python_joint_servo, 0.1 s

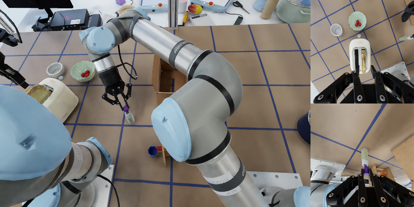R joints 134 -36 40 -57 -82 11, 348 203 129, -55 -32 -77, 51 -86 0, 21. L joints -43 -75 -111 -83 90 72, 358 567 286, 0 1 -100, -41 -91 -1, 41. Camera 1 -2 775, 49 10 -87, 6 -100 -8
right.servo_j([2.345, -0.622, 0.704, -0.988, -1.431, 0.198])
right.gripper.move(0.021)
left.servo_j([-0.745, -1.315, -1.942, -1.450, 1.568, 1.252])
left.gripper.move(0.041)

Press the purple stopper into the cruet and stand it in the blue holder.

right.servo_j([2.347, -0.619, 0.711, -0.998, -1.429, 0.200])
right.gripper.move(0.000)
